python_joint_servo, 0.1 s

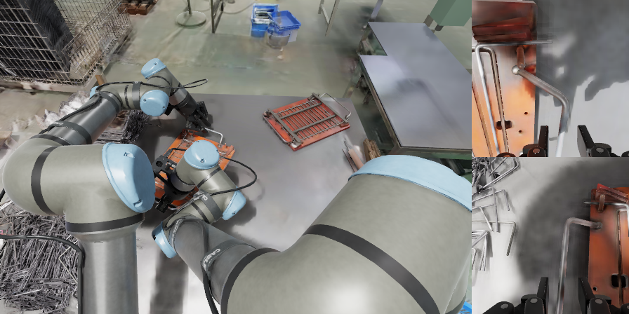R joints -42 -123 -104 -20 112 -20, 488 207 57, -1 53 -85, 95 -26 -18, 31. L joints -84 -144 -55 -73 62 -65, 831 113 57, 4 -46 -89, 95 -27 18, 30. Camera 159 -50 768, 60 4 -80, 6 -100 0
right.servo_j([-0.736, -2.145, -1.816, -0.357, 1.955, -0.351])
right.gripper.move(0.031)
left.servo_j([-1.459, -2.515, -0.961, -1.274, 1.079, -1.128])
left.gripper.move(0.030)

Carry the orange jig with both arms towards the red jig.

right.servo_j([-0.734, -2.153, -1.814, -0.349, 1.954, -0.348])
left.servo_j([-1.462, -2.518, -0.969, -1.262, 1.079, -1.131])
left.gripper.move(0.031)
